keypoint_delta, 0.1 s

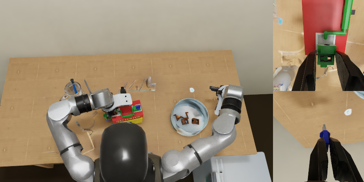R 364 895 370, 8 91 40, -98 -1 21, 6. L -83 911 296, 13 99 3, 23 0 -97, 25. Camera 1046, 1 92 39, 100 -1 0

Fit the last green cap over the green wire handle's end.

R500500500494500501505500499 L500501501495500525506500476
